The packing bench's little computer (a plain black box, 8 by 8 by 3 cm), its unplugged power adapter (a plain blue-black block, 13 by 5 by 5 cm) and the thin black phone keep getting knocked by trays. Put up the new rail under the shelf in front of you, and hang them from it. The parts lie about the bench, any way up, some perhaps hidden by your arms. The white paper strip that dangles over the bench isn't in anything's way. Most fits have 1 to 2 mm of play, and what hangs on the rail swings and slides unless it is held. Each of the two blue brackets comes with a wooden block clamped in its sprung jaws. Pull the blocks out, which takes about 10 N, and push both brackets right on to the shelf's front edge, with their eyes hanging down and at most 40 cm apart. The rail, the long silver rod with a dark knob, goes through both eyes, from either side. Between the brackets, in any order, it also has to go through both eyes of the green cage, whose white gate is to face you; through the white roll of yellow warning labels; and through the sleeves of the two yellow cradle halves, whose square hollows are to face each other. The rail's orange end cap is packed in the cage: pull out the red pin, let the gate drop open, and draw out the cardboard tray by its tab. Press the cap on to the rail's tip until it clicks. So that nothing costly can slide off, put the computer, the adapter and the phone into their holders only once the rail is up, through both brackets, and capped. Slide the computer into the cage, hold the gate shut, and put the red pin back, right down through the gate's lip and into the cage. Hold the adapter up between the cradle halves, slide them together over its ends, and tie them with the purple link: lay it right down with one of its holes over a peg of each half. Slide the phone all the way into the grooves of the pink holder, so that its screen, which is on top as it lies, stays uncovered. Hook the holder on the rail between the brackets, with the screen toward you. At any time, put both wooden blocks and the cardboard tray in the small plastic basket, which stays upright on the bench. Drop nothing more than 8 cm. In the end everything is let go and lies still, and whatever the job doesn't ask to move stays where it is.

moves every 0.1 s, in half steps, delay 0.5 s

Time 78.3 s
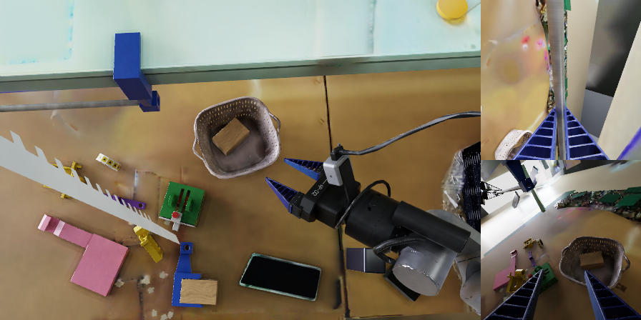C576 R516670287424533555564535568059e615636202 L383650312512550586498414550012e385645195

L551500502
L564498502
L573498503
L562498503
L562498503
L570500502
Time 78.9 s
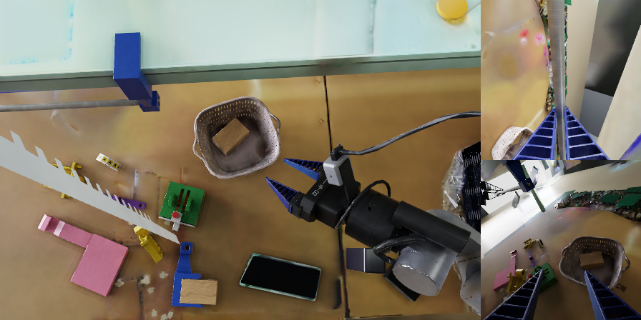C576 R516670287424533555564535568059e615636202 L388651313513549586497413550012e386646195

L564498502
L562498503
L564498502
L561498501
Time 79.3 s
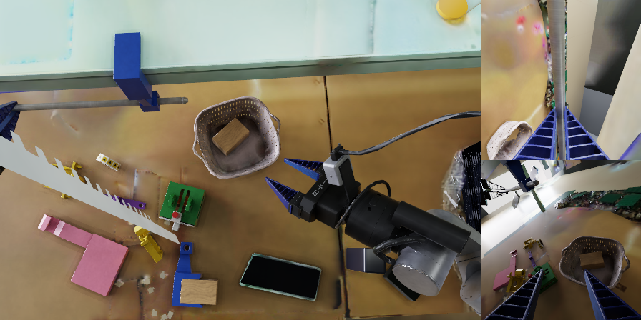C576 R516670287424533555564535568059e615636202 L402651314513549586497413550012e388649197

L534498501
L530498501
L532500500
L532498500
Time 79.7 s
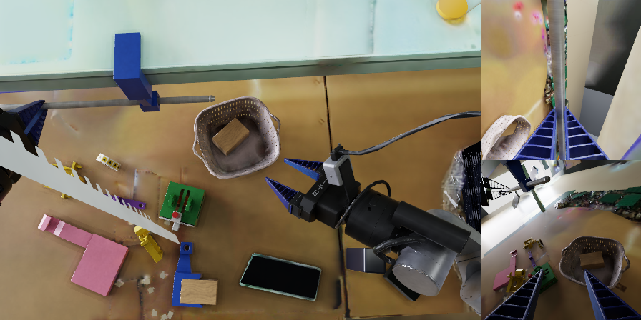C576 R516670287424533555564535568059e615636202 L414651314513549586497413550012e390651200

L523498501
L520500502
L517500501
L515500499
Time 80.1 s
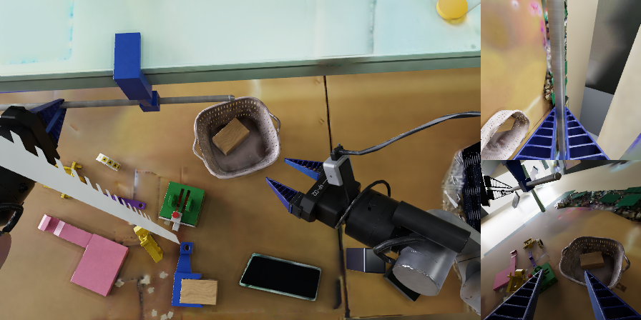C576 R516670287424533555564535568059e615636202 L422651314513549586498413550012e392653203

L513500500
L511498501
L511498501
L511500501
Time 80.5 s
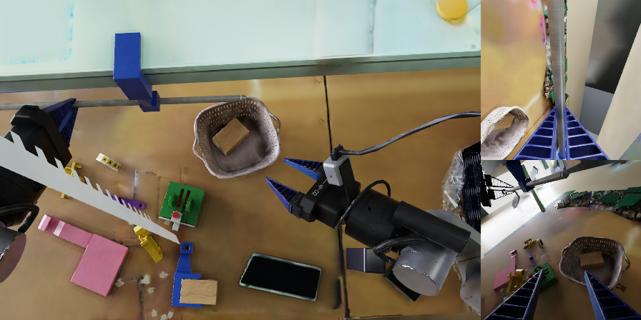C576 R516670287424533555564535568059e615636202 L427651315514549586498413550012e393653205

L506500500
hold
hold
hold
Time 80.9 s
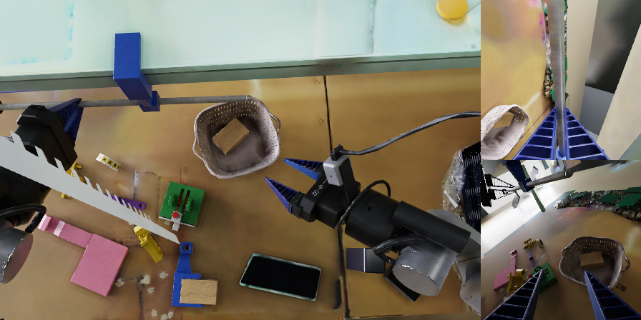C576 R516670287424533555564535568059e615636202 L429651315514549586498413550012e394654206

L512498498
L522498497
L537498498
L544500500
L549500501
L547500501
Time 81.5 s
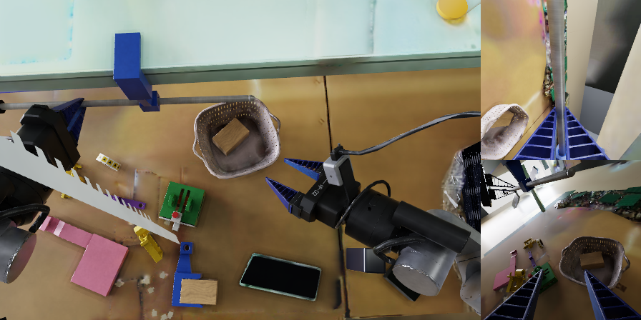C576 R516670287424533555564535568059e615636202 L430651315513549586498413550012e395654207

L549498501
L549500501
L549500501
L547500501
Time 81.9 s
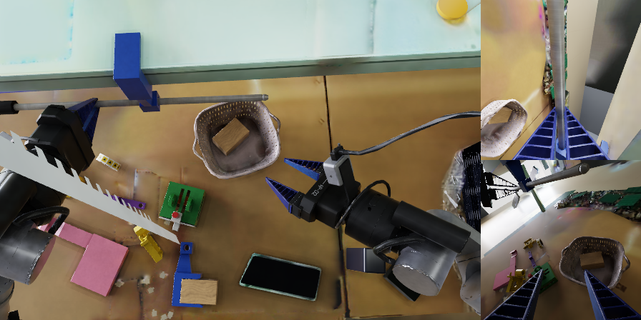C576 R516670287424533555564535568059e615636202 L437651315513549586498413550012e397655210

L530500501
L510502499
L500500500500500500525
L500500500500500500525
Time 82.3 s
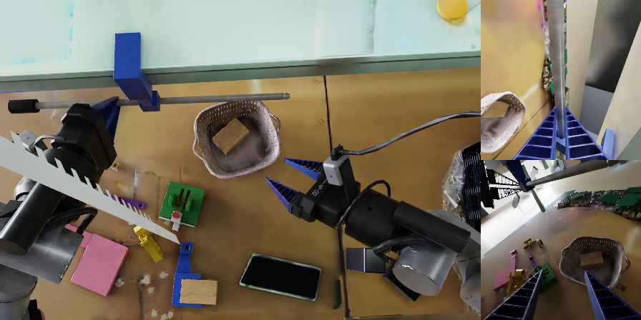C576 R516670287424533555564535568059e615636202 L447650315513549586498413550012e402657215

L500502500500500500519
hold
hold
L499504498
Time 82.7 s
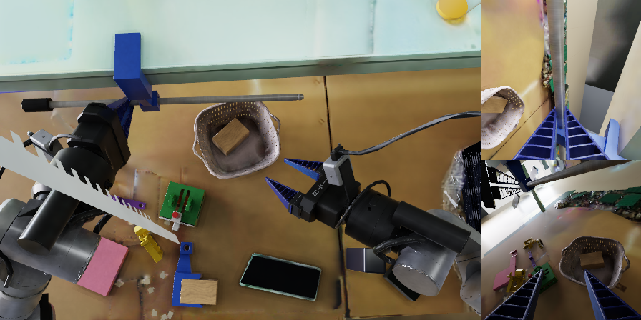C576 R516670287424533555564535568059e615636202 L451650315514549586498413550014e404657218

L499504498
L495492472
L490480444496502499500
L489474434
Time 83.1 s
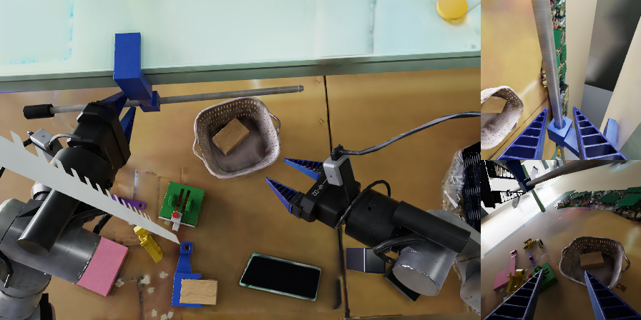C576 R516670287424533555564535568059e615636202 L452650315514548586498413549036e404657218

L490484463
L497516465488510502500
L498542450475518502500
L492532463482510502500
L494536464482510502500e467480477
L499548452477518501500e461474471
